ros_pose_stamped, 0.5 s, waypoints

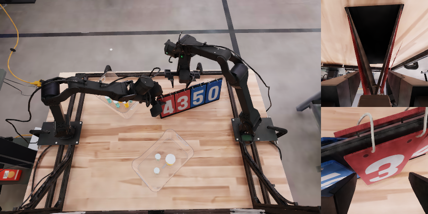R 219 -127 113, -34 8 -94, 0 100 9, 68. L 136 -34 116, 21 -72 -66, 96 27 0, 42. Camera -311 -26 931, 45 0 -90, -2 -100 -1
right_pose: {position: {x: 0.2189, y: -0.1265, z: 0.1125}, orientation: {x: 0.009, y: -0.984, z: -0.045, w: 0.172}}
right_gripper: {position: 0.0683}
left_pose: {position: {x: 0.1360, y: -0.0336, z: 0.1164}, orientation: {x: 0.551, y: 0.726, z: -0.247, w: 0.330}}
left_gripper: {position: 0.0420}

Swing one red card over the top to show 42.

right_pose: {position: {x: 0.2253, y: -0.1266, z: 0.1208}, orientation: {x: -0.001, y: -0.970, z: -0.117, w: 0.214}}
right_gripper: {position: 0.0680}
left_pose: {position: {x: 0.1383, y: -0.0328, z: 0.1163}, orientation: {x: 0.549, y: 0.728, z: -0.246, w: 0.327}}
left_gripper: {position: 0.0000}
